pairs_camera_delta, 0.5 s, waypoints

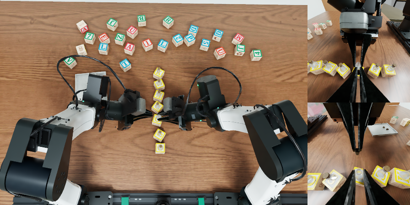R 25 46 858, -91 16 37, -3 -94 33, 17. L -17 37 824, 91 12 40, 4 93 -35, 7. Camera 877, 2 -34 -94

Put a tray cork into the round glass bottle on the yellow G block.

R: position x=-4 y=+4 z=+9 rotation rx=-0.9 ry=+0.7 rz=+0.2 grip=-4 | L: position x=+3 y=+2 z=+8 rotation rx=-0.2 ry=-0.5 rz=-0.1 grip=-4
